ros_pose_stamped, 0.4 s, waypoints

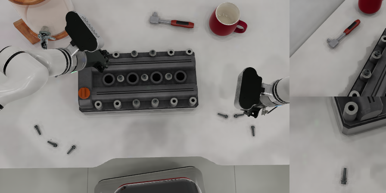R 285 -300 83, 4 10 -99, 95 -30 0, 22. L 452 95 152, 32 -39 -86, -85 -52 -8, 12. Camera 160 12 972, 20 -2 -98, -10 -99 0
right_pose: {position: {x: 0.2846, y: -0.3001, z: 0.0832}, orientation: {x: -0.805, y: -0.591, z: -0.046, w: 0.031}}
right_gripper: {position: 0.0217}
left_pose: {position: {x: 0.4522, y: 0.0952, z: 0.1521}, orientation: {x: 0.835, y: -0.483, z: 0.247, w: 0.093}}
left_gripper: {position: 0.0117}

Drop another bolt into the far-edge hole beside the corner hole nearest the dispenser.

right_pose: {position: {x: 0.2710, y: -0.3174, z: 0.0643}, orientation: {x: -0.769, y: -0.638, z: 0.038, w: -0.033}}
right_gripper: {position: 0.0227}
left_pose: {position: {x: 0.4674, y: 0.0767, z: 0.1403}, orientation: {x: 0.824, y: -0.440, z: 0.329, w: 0.140}}
left_gripper: {position: 0.0000}
